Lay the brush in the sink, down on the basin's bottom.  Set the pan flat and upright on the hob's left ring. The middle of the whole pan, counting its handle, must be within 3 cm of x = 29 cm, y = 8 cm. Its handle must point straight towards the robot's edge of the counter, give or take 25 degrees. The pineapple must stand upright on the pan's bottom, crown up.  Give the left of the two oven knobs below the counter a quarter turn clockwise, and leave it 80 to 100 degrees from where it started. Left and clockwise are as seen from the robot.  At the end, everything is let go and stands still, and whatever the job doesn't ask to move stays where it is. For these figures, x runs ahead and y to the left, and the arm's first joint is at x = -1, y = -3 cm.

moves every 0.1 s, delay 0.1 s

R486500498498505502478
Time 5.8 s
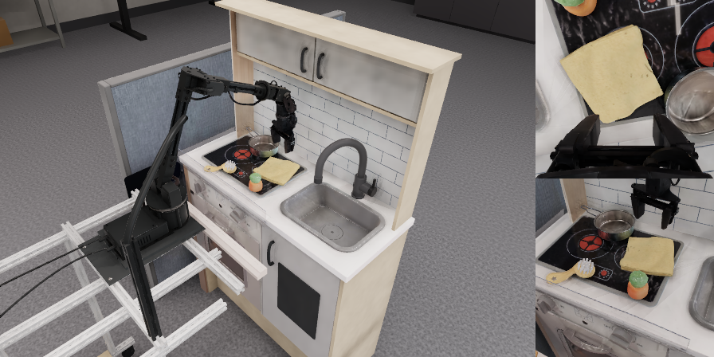C537 R505660509502600503448498585056

R471500496496511503478
R450502495497519502487
R434501496500524501500
R426499495501525499500
R425499495501526499500
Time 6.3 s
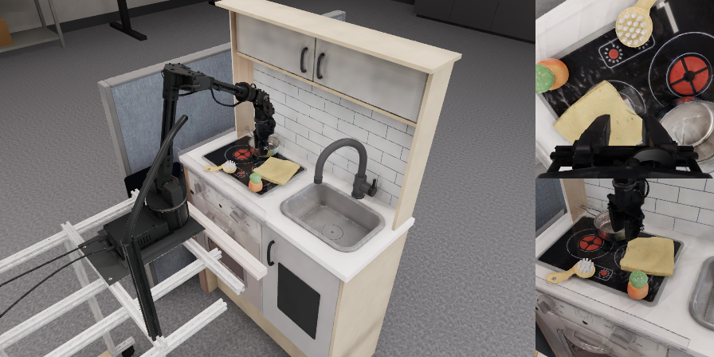C537 R486663507497600500479500598035

R431500495501520499500
R438501496501515499500
R457503497501511499500
R473505498501507499500
R488504499501504499500
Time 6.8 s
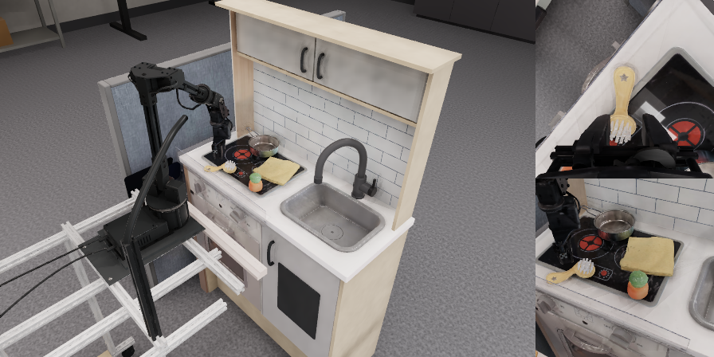C537 R460665506498600500513500599035

R495501498
R498499498
R499499497
R499499498
R499499498
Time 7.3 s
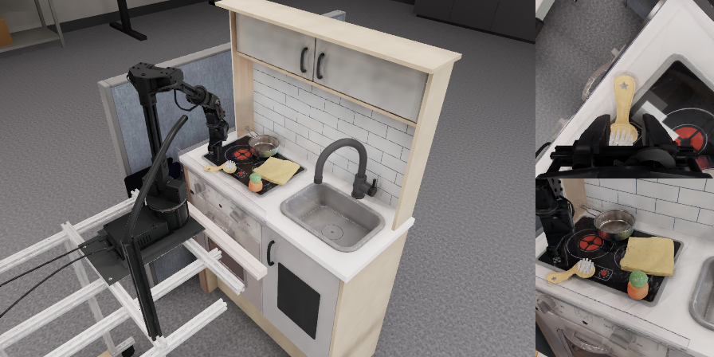C537 R458665505498600500515500599035

hold
hold
hold
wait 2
R500510499
R500520499
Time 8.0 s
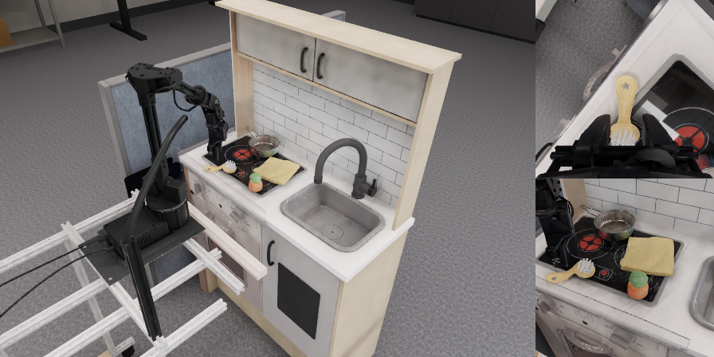C537 R458665505499600502515499599035

R499526498
R499528498
R499522497
R499516497
R500510498
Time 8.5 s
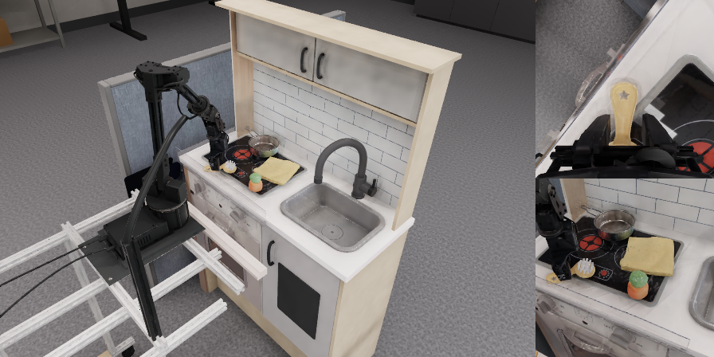C537 R458675505500600503516497599035

R500506499
R500503499
R500502499
R500502499499501501465
R500502499499501501465
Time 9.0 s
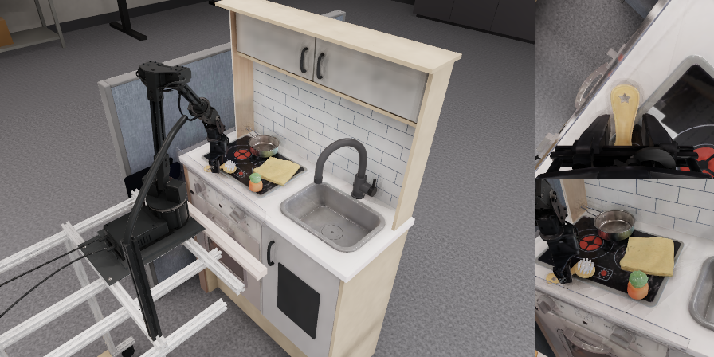C537 R458676505499600502516498599028

R500501500500500500479
R500501500500500500482
R500501500500501500482
R500501500499500500482
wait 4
R501488501
R501474503
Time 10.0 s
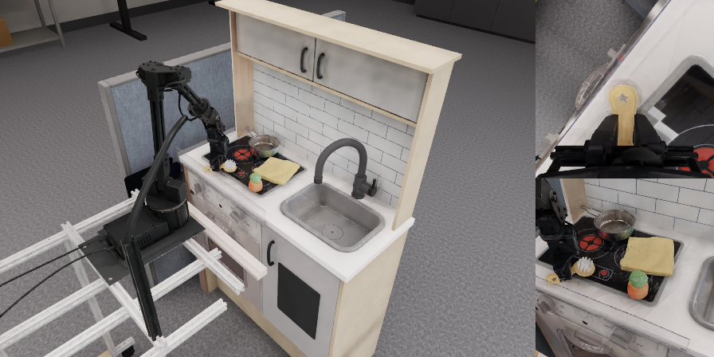C537 R458676505499600502516498599019

R504461499
R508451498
R521463485503508499490
R532480471503516499490
R544493459501523500490
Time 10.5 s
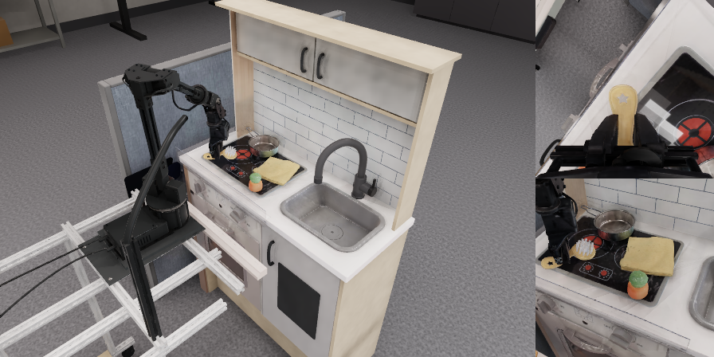C537 R461662501499600501521500598019

R551498453501525500490
R554502449500527501490
R555502448500528501490
R554502447500527500490
R553503446500527501490
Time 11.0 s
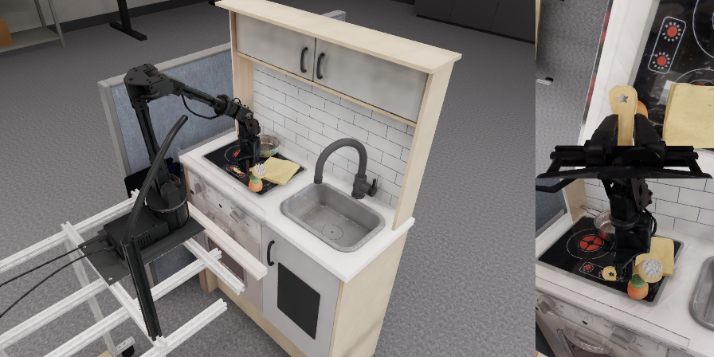C537 R484662480499600501556500583019

R552502446500526501490
R552503445500526500490
R553506449500527501490
R555509453500527501490
R559515465500527502490
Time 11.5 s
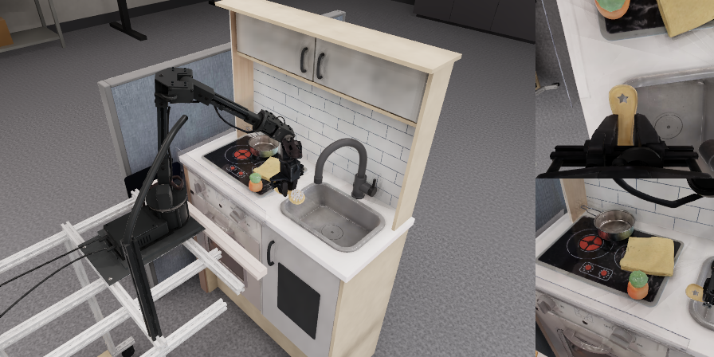C537 R510663457502600502584497554019

R560521475500526502490
R555530486500523502490
R549537494500521503490
R531546498500512503490
R515553498500503502490
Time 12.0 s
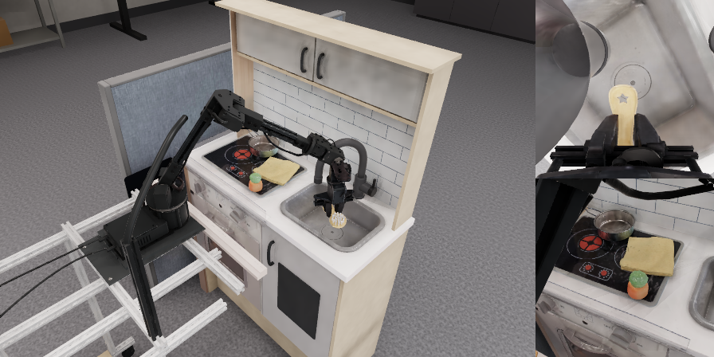C537 R538674450502600502599498516019

R504545498
R501536497
R502522497
R501515498
R502507497
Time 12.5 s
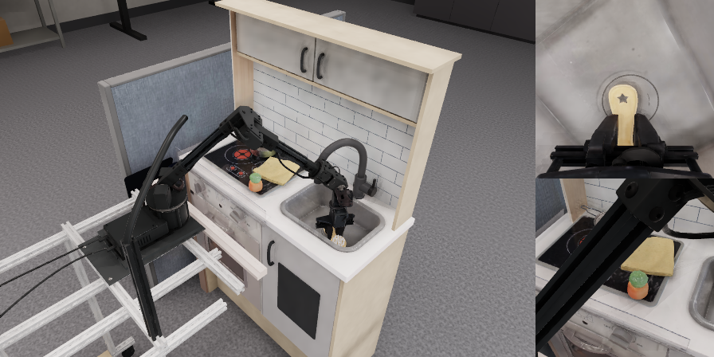C537 R539692450499600502599501516019

R502504497
R501504497
R502503497
R501503497
R501504497
R500504497
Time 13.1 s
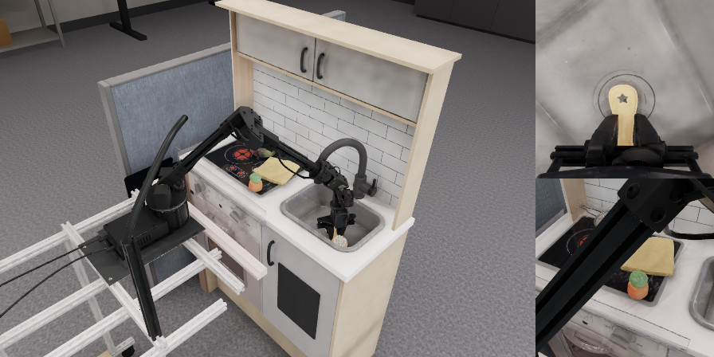C537 R540692450500600502599500515019

R500503498
R499502499
hold
hold
hold
hold
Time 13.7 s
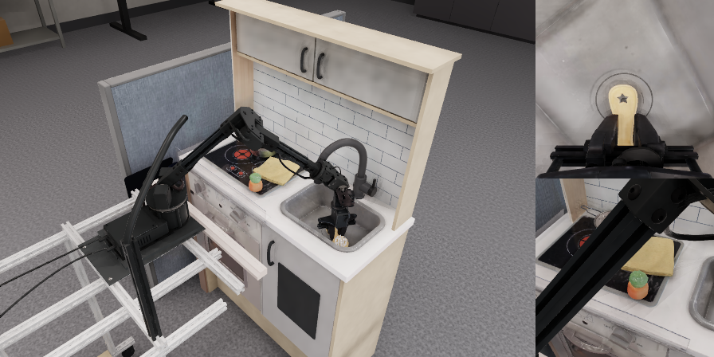C537 R540692450501600502599499515019

hold
hold
hold
R500500500500500500516
R500500499500500500516
R500500499500500501513
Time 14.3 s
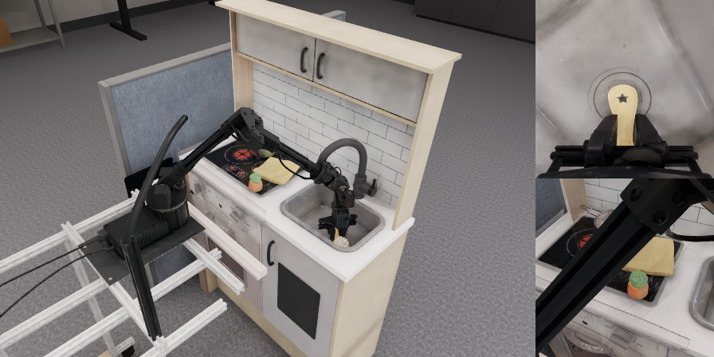C537 R540693449501600502599499515026

R501495501
R500497502
R500498502
R501498501
R500484501
R500470501
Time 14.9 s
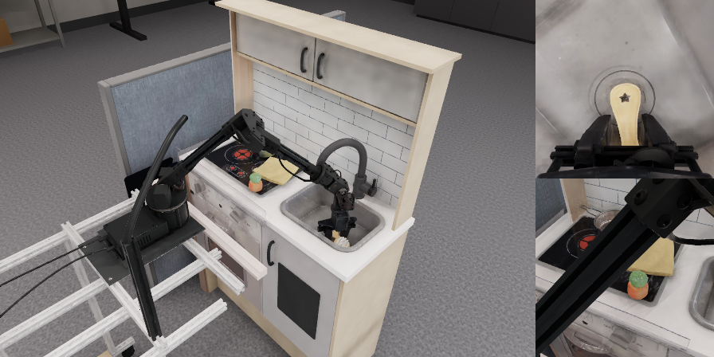C537 R540694449500600502599500514033

R495453500
R493439500
R478442499
R460455498
R445467505
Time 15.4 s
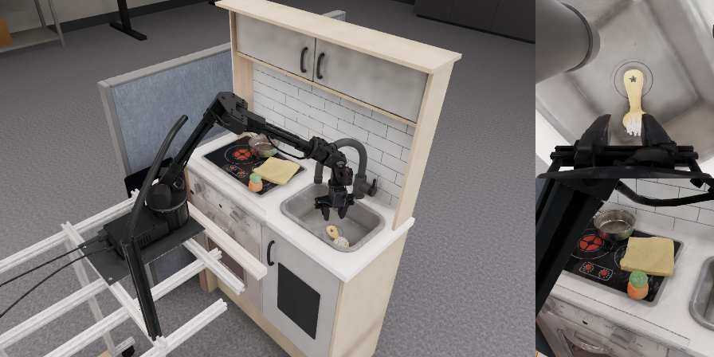C537 R534673448500600502599500514033

R440472512
R448478532500490497500
R458482549500479497500
R468486565501473498500
R472490571501473498500
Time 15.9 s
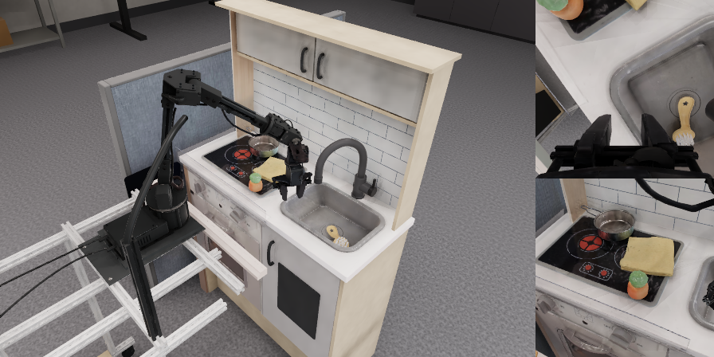C537 R509663459498600501596501526033

R475493573501473499500
R475494574500473500500
R475494574500474499500
R473493574501474500500
R472495573500474501500
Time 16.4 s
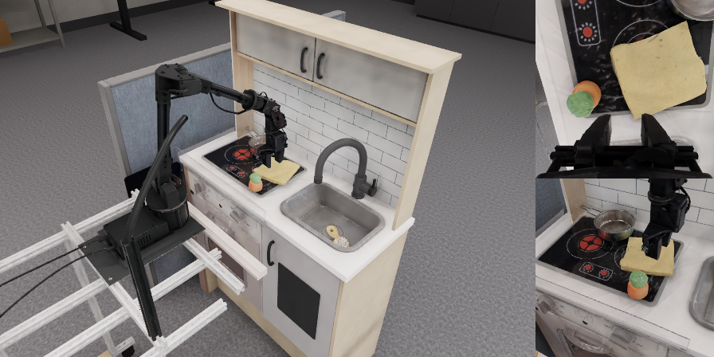C537 R498660492500600501577499563033

R472496572500475501500
R475507561500478501500
R479517550500481500500
R485522527499489501500
R490522511499494501500
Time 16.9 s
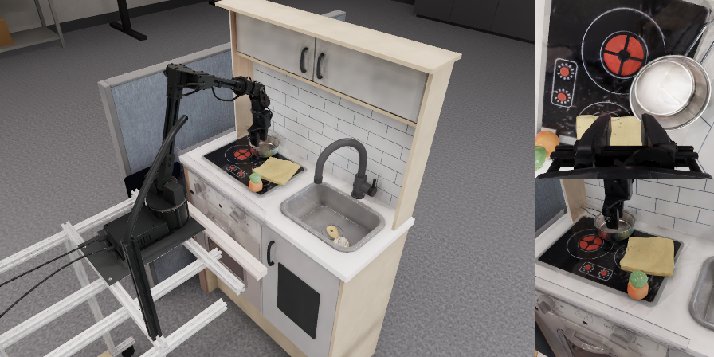C537 R488663518500600500554501584033

R495512504
R498504502
R499500503
R499499502
R498500502
R499499502
R499499502
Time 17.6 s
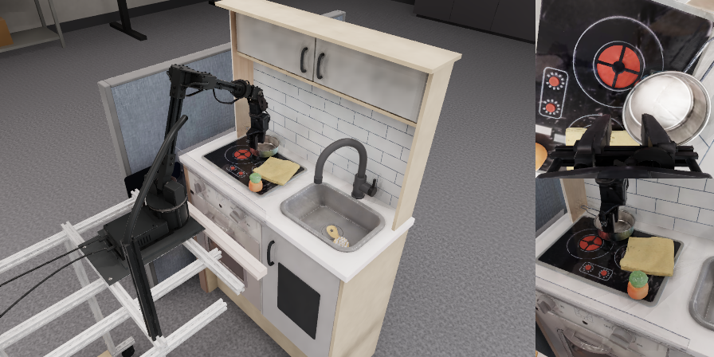C537 R488666521500600500552500586033

hold
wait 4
R500510500
R500520500
R499522499
R498520497
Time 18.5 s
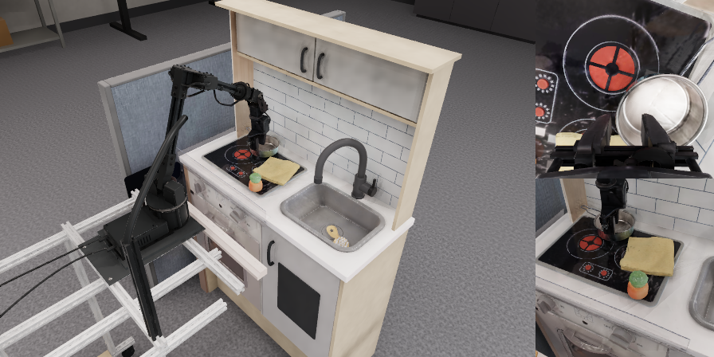C537 R488670522501600502551497586033

R498511498
R498506498
R499503499
R499502499
R499502499500500500467
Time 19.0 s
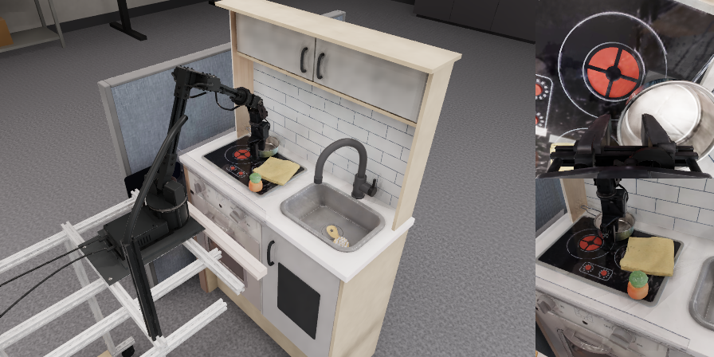C537 R488673522501600501551498586033

R499502499500500500467
R499501499500500501480
R499501498499500501494
R499501498499500500494
R500501499500500500494
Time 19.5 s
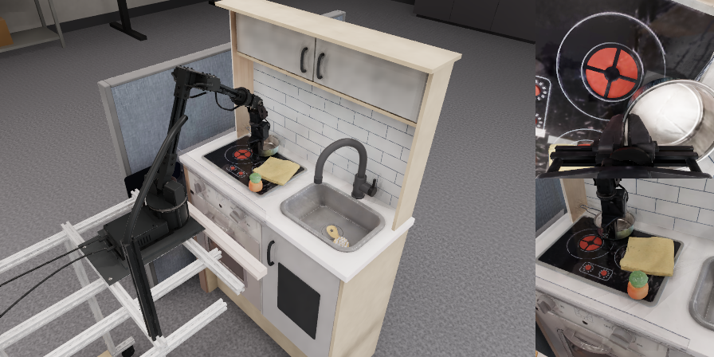C537 R488673522501600502551497586006

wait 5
R501485498
R503471497
R503466490500499500494
R503464484502498499494
R506472486503483498495
R509483489502470499495
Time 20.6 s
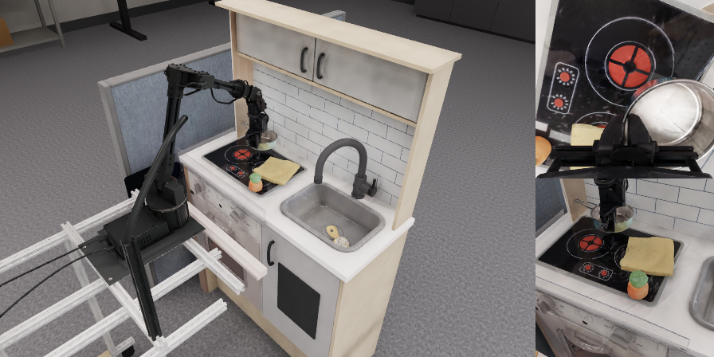C537 R487664518500600500542500591006

R508492493501465499495
R506494496501465499495
R507494500502464499495
R508495504502464499495
R505495507502465499495
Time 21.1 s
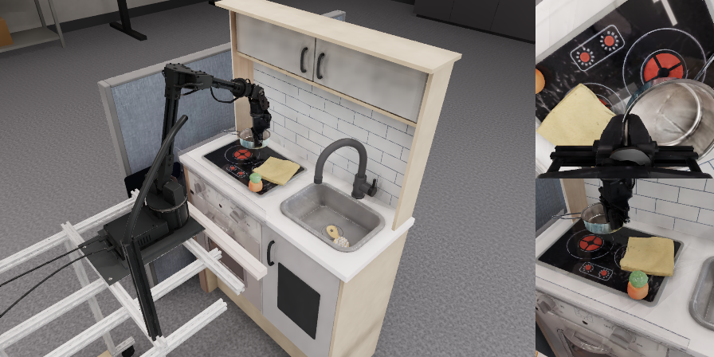C537 R487663515500600499475501597006

R502497509502464500495
R500496512502464500495
R500496513502464499495
R499496514501463499495
R497497517501462500495
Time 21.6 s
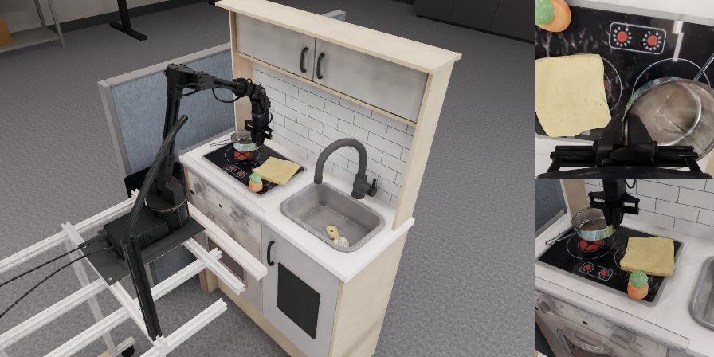C537 R487663516500600498419501559006

R495501517502468500495
R494507516502475500495
R496518510501487499495
R498528505502497499495
R499524503
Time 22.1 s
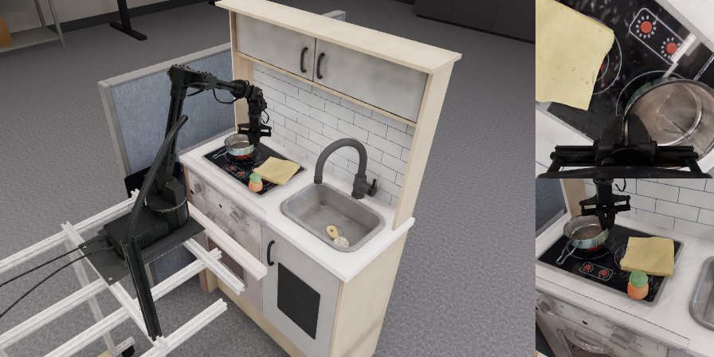C537 R485668521500600499402500519006

R500515501
R501505503
R502500503
R502500503
R502500503
R502500503
R502500503
R501500502
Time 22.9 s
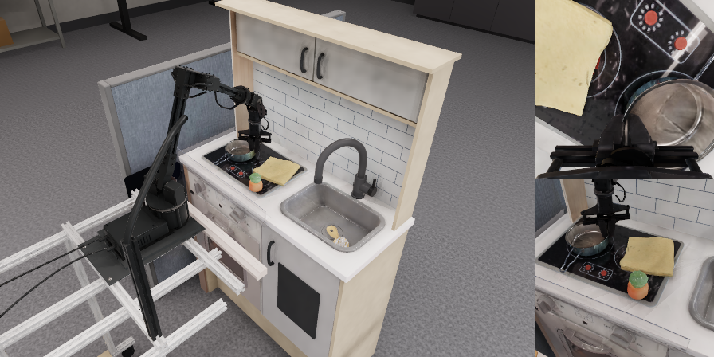C537 R485673521500600499402500519006

hold
hold
hold
R500500501500500500517
R500500500500500500517
R500500500499500500513
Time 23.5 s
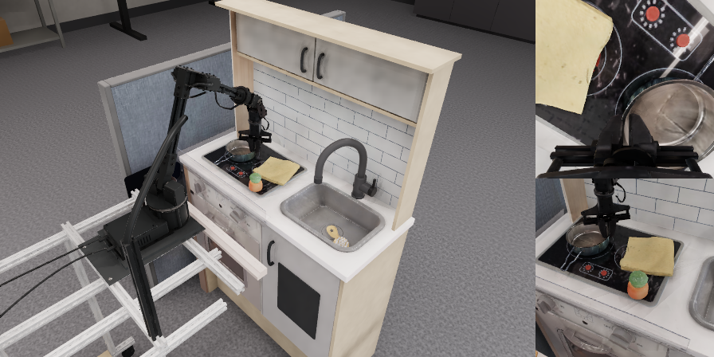C537 R485673522500600500402500519014

hold
hold
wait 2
R500485501
R501472502
R502466492
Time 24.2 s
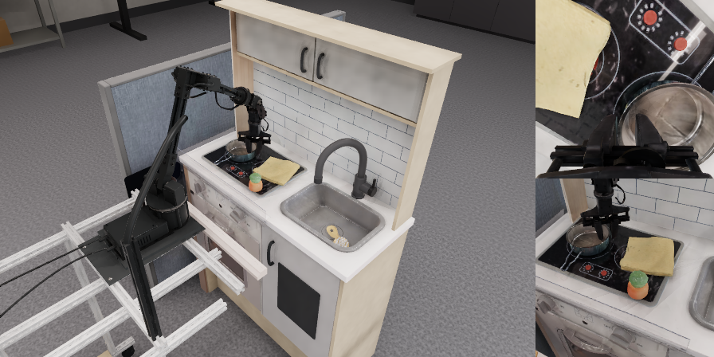C537 R484673521498600498402499518021

R504462485502499499500
R504474465
R505486449501498499500
R505495434500499500534
R506496431501501499534
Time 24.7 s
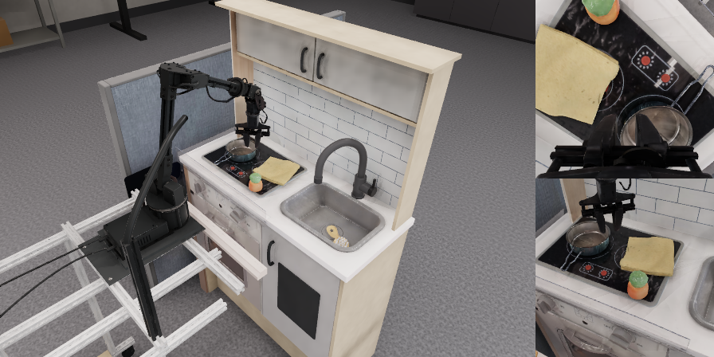C537 R484661508498600498401499513028

R506498437501502499522
R505499445501502499500
R505502462
R504504476501502499500
R503503488
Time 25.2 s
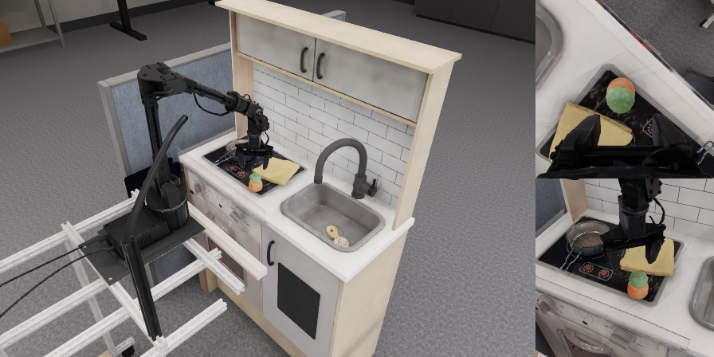C537 R485661484499600499401499512055

R501501494
R501499497
R501499498
R501500498
R501500498
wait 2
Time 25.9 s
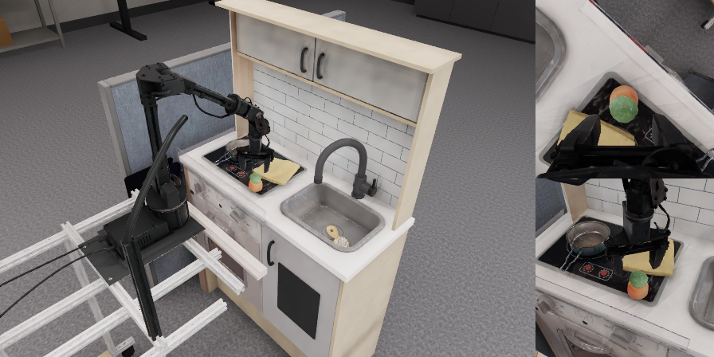C537 R486662482499600499401499512055

hold
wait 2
R499508500
R499517500
R499522499
R499524499
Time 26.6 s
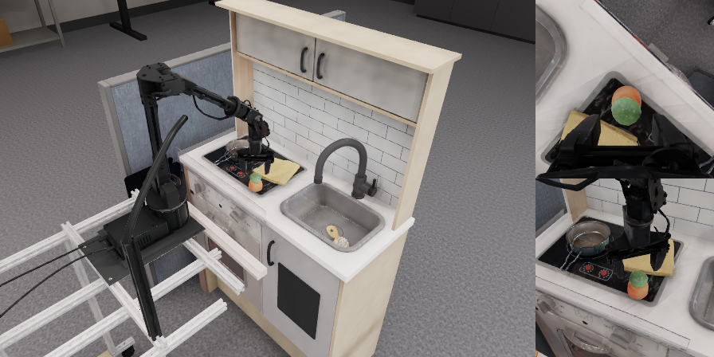C537 R486665482502600501401502512055

R498519499
R498514499
R499508500
R499505499
R499503499
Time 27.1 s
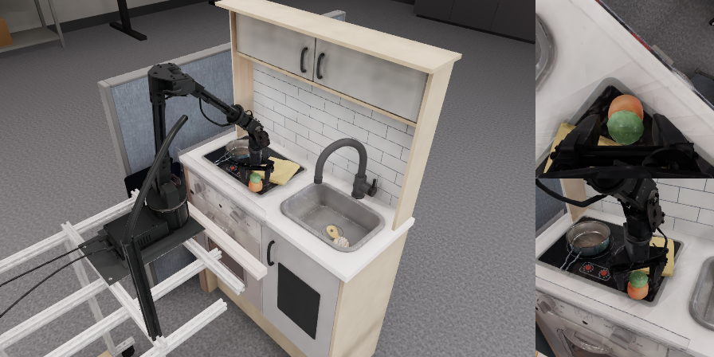C537 R486671482501600500401501512055

R500502500
R500502500500500500460
R500502500500500500460
R500501500500500500460
R499501500500500500470
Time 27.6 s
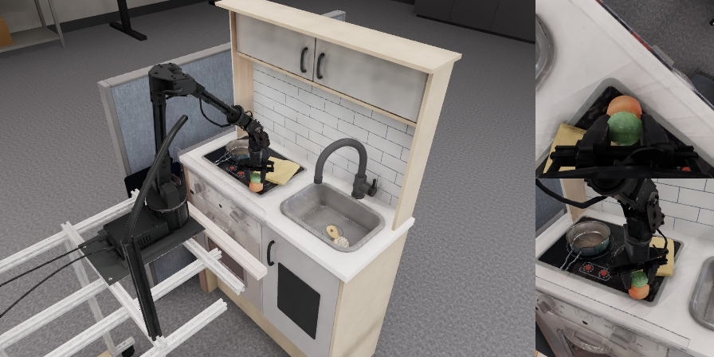C537 R486672482501600500401501512031

R499501499499500500471
R500501500500500500471
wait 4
R500488500
R501477501
R500468509500497500490
R497464516500495499490
R494474536501487497490
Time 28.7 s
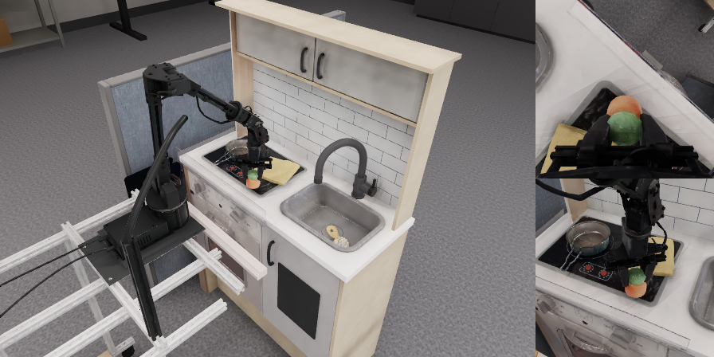C537 R484666482497600498401497511029

R487489552502479498490
R481496563501475500490
R479499565499473500490
R479499564499473500490
R478500562499474500490
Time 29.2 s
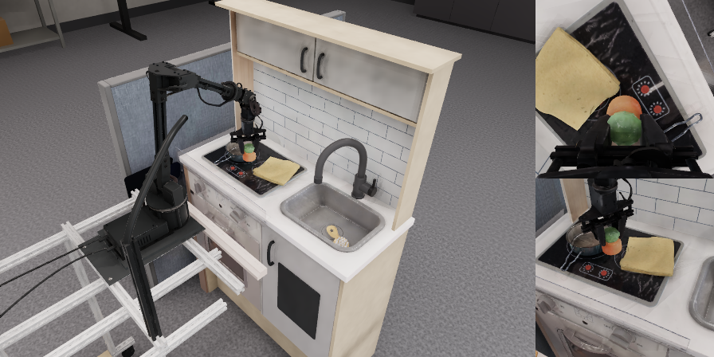C537 R480661506501600500402501478029

R482507550500480500490
R485514539500484500490
R490521520499491500490
R494526507499497500490
R497520502
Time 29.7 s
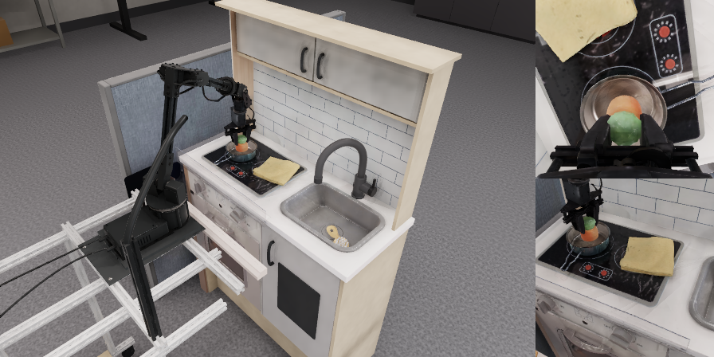C537 R475667523501600499411500454029

R498512502
R498506501
R498501501
R498499502
R498499502
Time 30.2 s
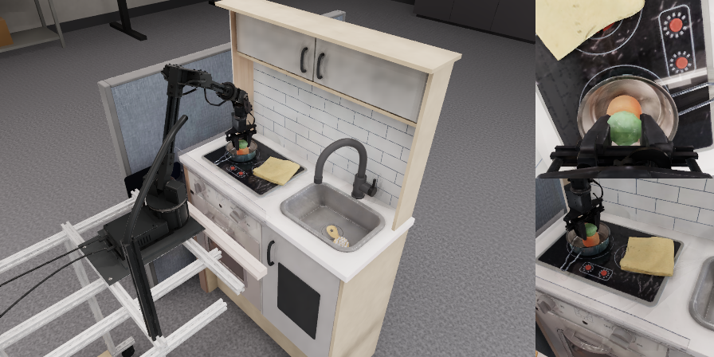C537 R475671524501600499411500454029

R498498502
R498498502
R498499502
hold
hold
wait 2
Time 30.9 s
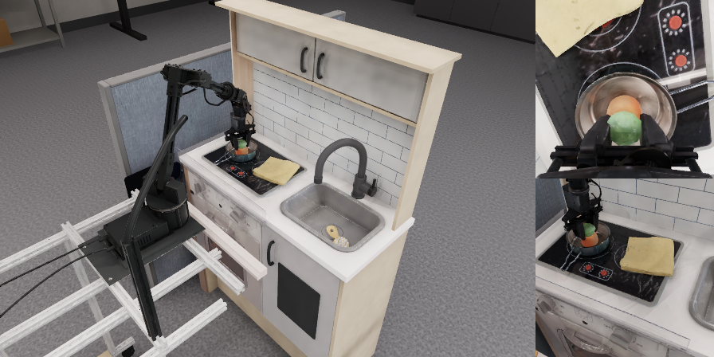C537 R474671524501600499411500454029

R500500500500500500516
R501500500500500500516
R500500500500500500514
hold
hold
hold
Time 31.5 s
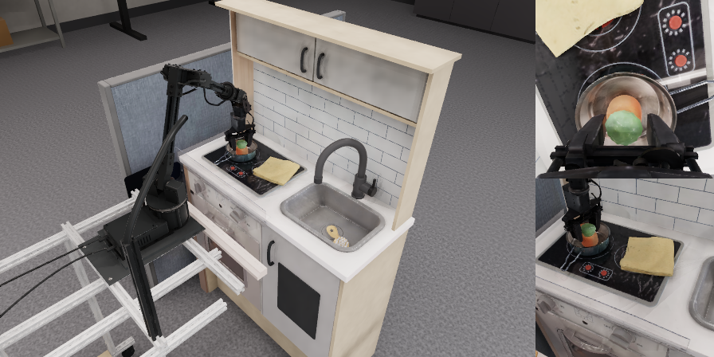C537 R474671524501600499411500454044

hold
R501486501
R501472502
R493470494500495500512
R487468491501490499512
R469479479499477498507
R454491470497466497500
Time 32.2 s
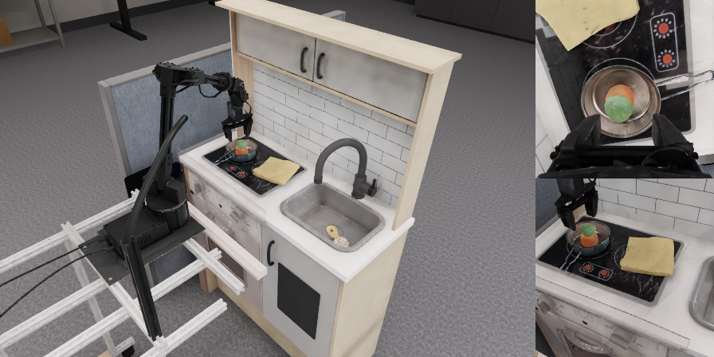C537 R471661522501600500416501445055

R444497464491461494500
R443496464488459491500
R444500466487457490500
R446505468486456490500
R456515473481457490500
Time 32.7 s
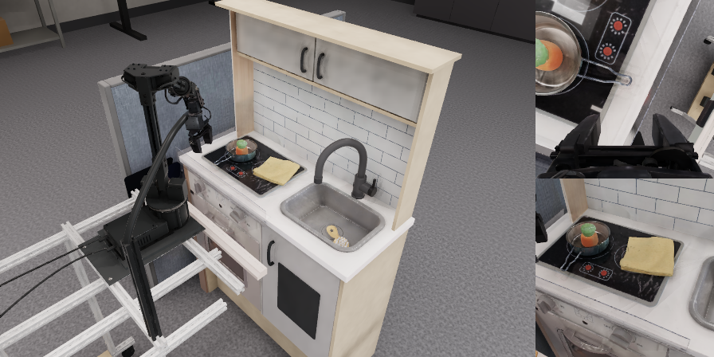C537 R447661505518598488466495406055

R466524479478458489500
R478531487473462488500
R486537491468465486500
R495545497467467484500
R501550500467468484500
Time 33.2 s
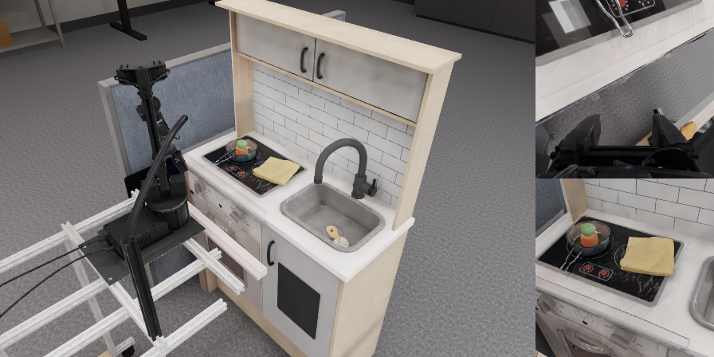C537 R436674497549582471524455414055

R505548501469471485500
R506545502472474486500
R511532504482483491500
R515521505490492495500
R516510504496498498500
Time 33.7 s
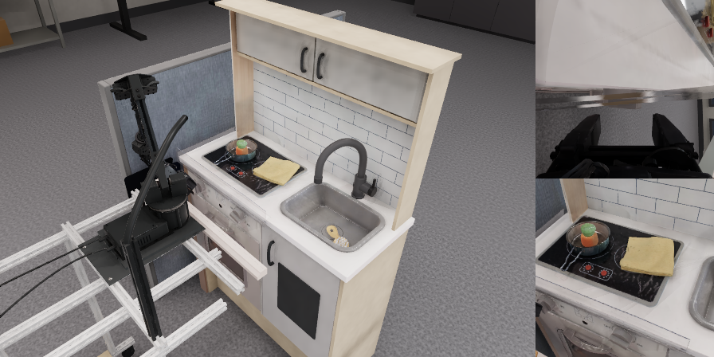C537 R439693499577556469540420455055

R514505506
R511502503
R507501502
R503501502499500500475
R502501502499500500475
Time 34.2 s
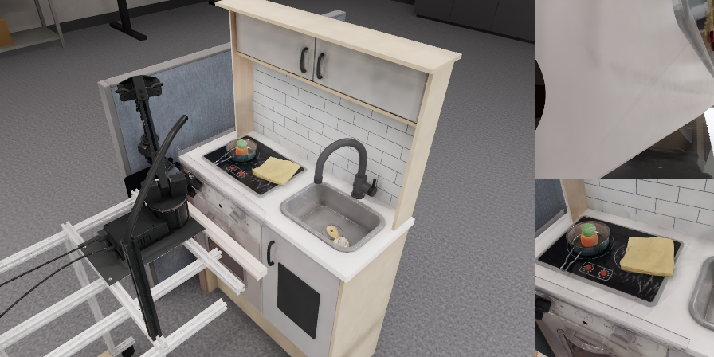C537 R443694501578554469539419457050

R502501501500500499485
R501501502500500500491
R501501502500500500491
R501501502500500500491
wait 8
R500500501503501504490
R499500500506502507490
R499501501511503513490
R499501501514503517490
